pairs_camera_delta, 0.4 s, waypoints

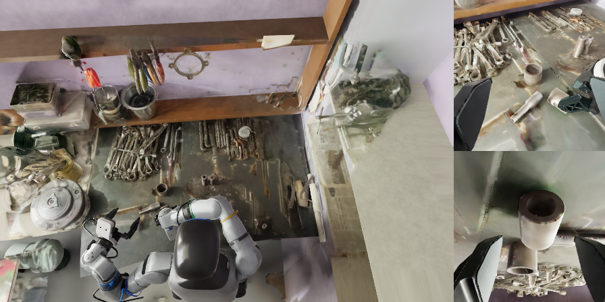R -240 247 1083, -23 8 97, -89 39 -24, 61. L -343 221 928, 37 -64 68, 93 33 -19, 82. Camera 1119, 2 -49 -87

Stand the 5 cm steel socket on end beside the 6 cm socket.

R: position x=-6 y=+7 z=+26 rotation rx=+0.1 ry=+0.2 rz=+0.4 grip=-1 | L: position x=+0 y=+0 z=+0 rotation rx=+0.0 ry=-0.1 rz=+0.0
